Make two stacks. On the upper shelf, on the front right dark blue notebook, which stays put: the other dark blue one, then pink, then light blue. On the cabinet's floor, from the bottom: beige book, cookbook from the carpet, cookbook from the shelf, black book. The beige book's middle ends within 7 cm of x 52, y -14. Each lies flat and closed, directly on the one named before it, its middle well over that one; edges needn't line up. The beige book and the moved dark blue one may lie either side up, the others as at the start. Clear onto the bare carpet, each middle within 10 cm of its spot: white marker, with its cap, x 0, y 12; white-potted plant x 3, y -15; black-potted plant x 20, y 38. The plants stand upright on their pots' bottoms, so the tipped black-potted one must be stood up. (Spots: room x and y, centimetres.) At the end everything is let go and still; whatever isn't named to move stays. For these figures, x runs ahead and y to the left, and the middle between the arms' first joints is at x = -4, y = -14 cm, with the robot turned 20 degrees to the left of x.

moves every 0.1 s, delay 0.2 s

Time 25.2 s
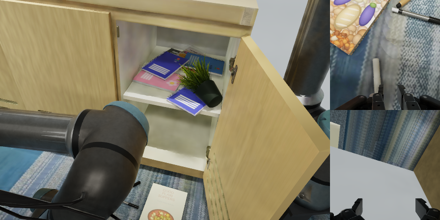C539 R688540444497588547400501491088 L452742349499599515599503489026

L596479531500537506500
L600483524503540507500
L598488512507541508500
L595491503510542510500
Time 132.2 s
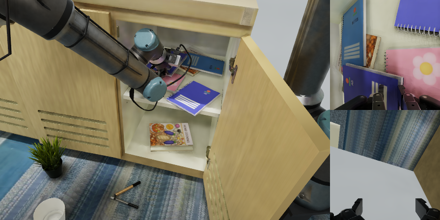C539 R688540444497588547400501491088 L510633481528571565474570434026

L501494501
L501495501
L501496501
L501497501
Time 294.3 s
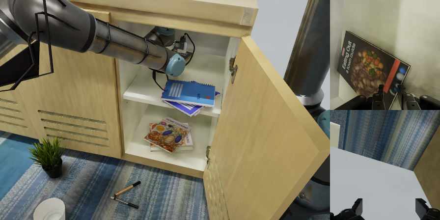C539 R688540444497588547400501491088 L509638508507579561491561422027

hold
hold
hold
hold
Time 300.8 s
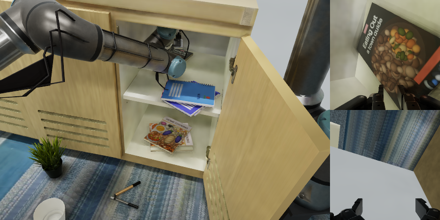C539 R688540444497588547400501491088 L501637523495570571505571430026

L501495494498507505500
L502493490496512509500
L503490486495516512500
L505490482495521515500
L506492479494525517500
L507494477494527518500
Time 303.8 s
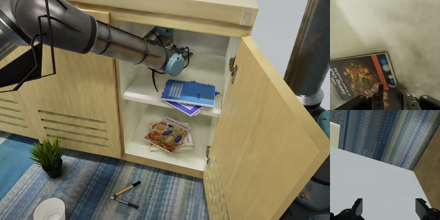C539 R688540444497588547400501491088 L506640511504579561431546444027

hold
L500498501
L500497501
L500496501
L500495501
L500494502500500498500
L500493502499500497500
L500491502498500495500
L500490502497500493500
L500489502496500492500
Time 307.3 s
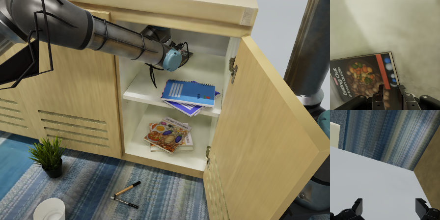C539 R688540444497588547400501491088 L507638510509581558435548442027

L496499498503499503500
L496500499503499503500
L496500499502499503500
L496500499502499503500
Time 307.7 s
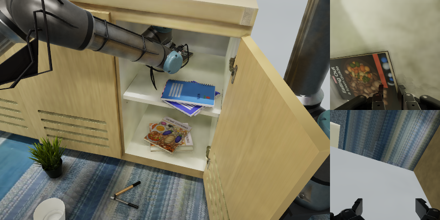C539 R688540444497588547400501491088 L506638510506580560433548443027

L497499499
L498500500
L499500501
L500500502
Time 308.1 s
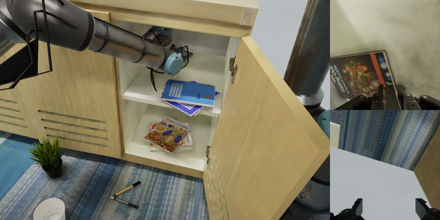C539 R688540444497588547400501491088 L505639509504579561433547443027

L501501502
L501502503
L501503503
L501503503
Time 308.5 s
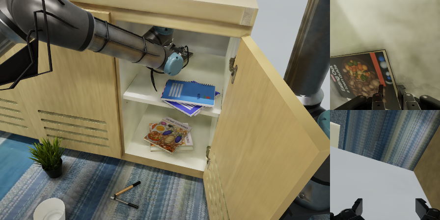C539 R688540444497588547400501491088 L505639510503579561433547443027

L501502504
L501502504
L501501503
L501501502
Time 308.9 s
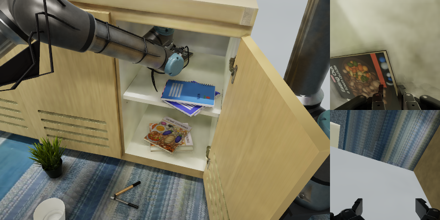C539 R688540444497588547400501491088 L505639510503579561433547443027

L500501502
hold
hold
hold
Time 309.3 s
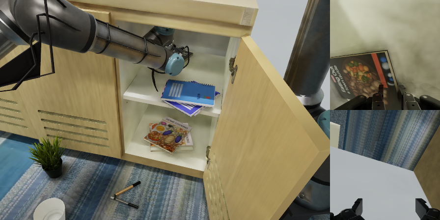C539 R688540444497588547400501491088 L506639511503579561433547443027

hold
hold
hold
L501500500
L501501501
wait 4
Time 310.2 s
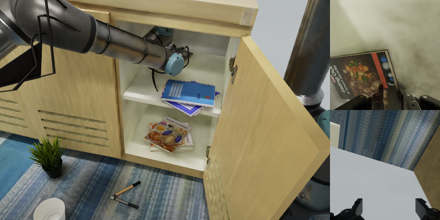C539 R688540444497588547400501491088 L506640511503579561433547443027

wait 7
L501499500
L501499501
hold
hold
hold
hold
hold
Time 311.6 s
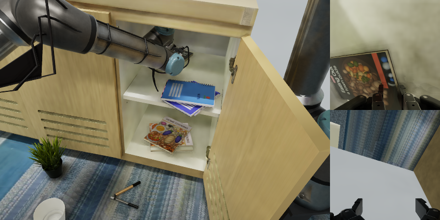C539 R688540444497588547400501491088 L506640511503579561433547443027

L501498501
L501497501
L501496501
L501495501
L500494501
L501493501
L501492501
L501492501
L501492501
L500493501
L500495501
L500496501
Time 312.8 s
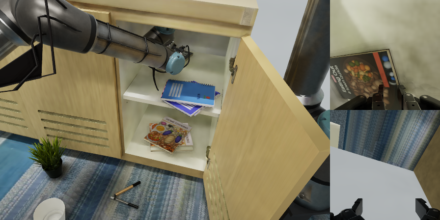C539 R688540444497588547400501491088 L506639512503579561433547443027

L500497501
hold
hold
hold
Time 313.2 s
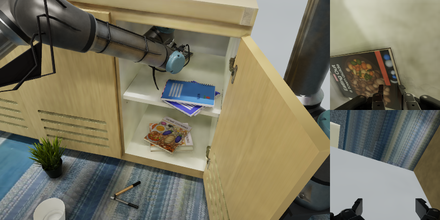C539 R688540444497588547400501491088 L506638512503579561433547443027

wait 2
L502499498501494497500
L505497497501488493500
L508495496501480488500
L512493494501474484500
L514494494502469480500
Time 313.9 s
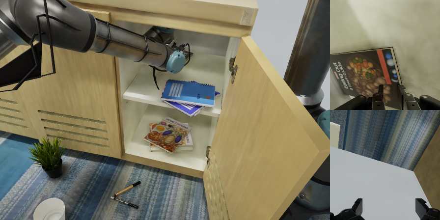C539 R688540444497588547400501491088 L506637512503579562436549440027

L516495493502465477500
L517498492503463476500
L517499492503462475500
L517500491504461474500
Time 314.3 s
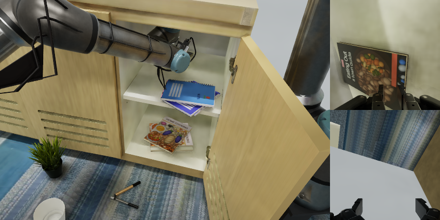C539 R688540444497588547400501491088 L510634510499577563465559427027

L518500491504461474500
L518501491505461474500
L518502491505461474500
L518503491505461474500
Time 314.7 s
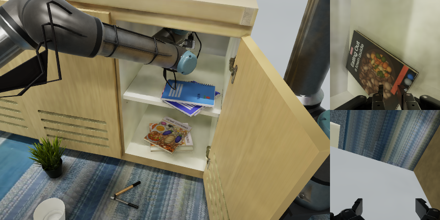C539 R688540444497588547400501491088 L514633509495576565504565424027

L517503491506462474500
L517504491506462474500
L517505491507463474500
L516506492507465475500
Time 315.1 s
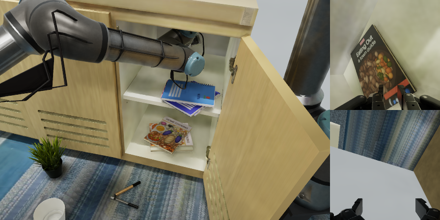C539 R688540444497588547400501491088 L517633507491575566537564433027

L514508492507467477500
L512510493506470479500
L510512494506473481500
L507516495505478485500
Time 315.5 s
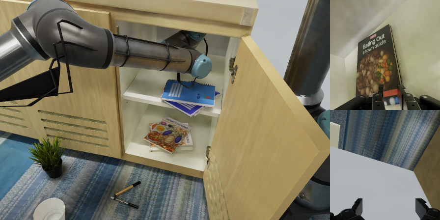C539 R688540444497588547400501491088 L521633505486573567567556452027

L504519497504482488500
L498518500503488492500
L493516503502492495500
L489512504501496497500
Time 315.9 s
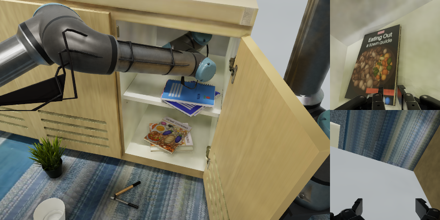C539 R688540444497588547400501491088 L523636504483572567583547471027

L486509505
L484508505
L484504504
L485501503
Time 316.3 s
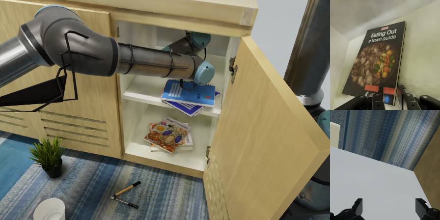C539 R688540444497588547400501491088 L520639505482572567585545474027

L485501503
L485501503
L486501503
L487501503
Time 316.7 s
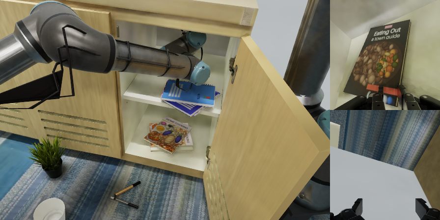C539 R688540444497588547400501491088 L517639506483572567586545474027

L488501503
L489501502
L491501502
L493501501
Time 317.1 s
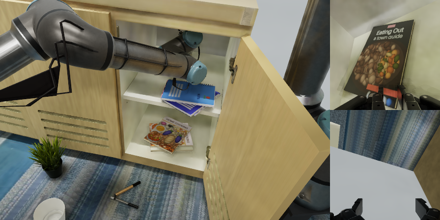C539 R688540444497588547400501491088 L514639507483572567586545474027

L496501500
L497501500
L498501500
hold
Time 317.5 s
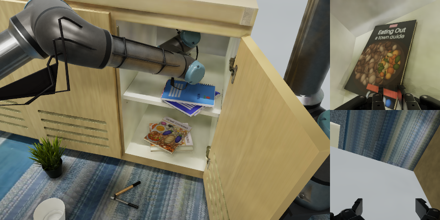C539 R688540444497588547400501491088 L513639507483572567586545474027

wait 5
L499501501
L498501501
L498501502
L497501503
L497501502
L496501503
L496501503
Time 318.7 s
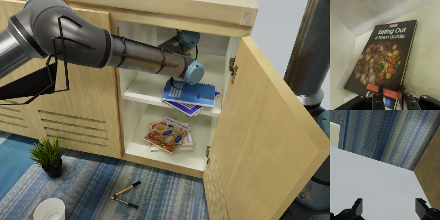C539 R688540444497588547400501491088 L512639507483572567586545474027

L496501502
L498501501
L498501501
L498501501
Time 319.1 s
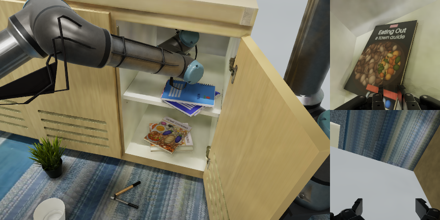C539 R688540444497588547400501491088 L512639508483572567586544474027

L498501501
L498501501
L498501501
L498501501
L497500502
L497500502
L497498502
L496497502
L496495502
L496493502
L496492503
L497492503
L497494503
L497495503
L498496503
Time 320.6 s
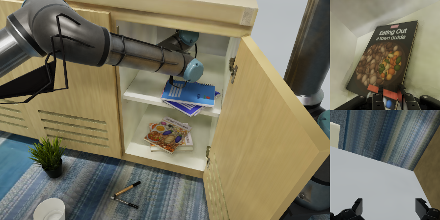C539 R688540444497588547400501491088 L511638508483572567586544474027

L498497503
L498497502
L498497502
L497498502
L498498502
L497496502
L497495502
L497493502
L497491503
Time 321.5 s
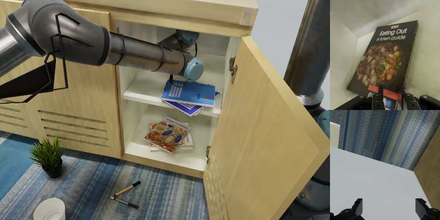C539 R688540444497588547400501491088 L511637508483572567586545474027

L497490503
L497489503
L497488503
L496488503
